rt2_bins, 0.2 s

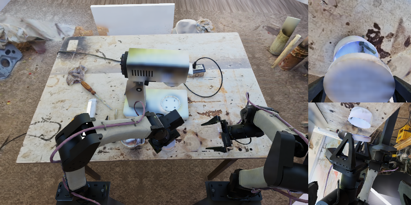R 187 -201 155, 3 89 -45, -94 -12 -31, 89. L 198 -43 72, 14 -24 -96, 54 -80 28, 71. Camera -107 -3 856, 55 2 -84, 0 -100 -2

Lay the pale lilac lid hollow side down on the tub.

0 128 128 128 128 128 128 0 128 128 128 127 128 128 81
